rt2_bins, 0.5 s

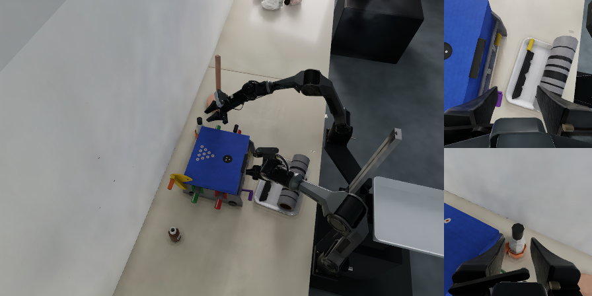R 591 -193 147, 76 37 -54, 45 -89 2, 39. L 285 53 178, 3 -42 -91, -98 -19 6, 62. Camera 316 639 1234, 13 -52 -84, -97 -25 0

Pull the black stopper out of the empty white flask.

0 128 128 128 128 128 128 153 115 126 121 138 125 97 95
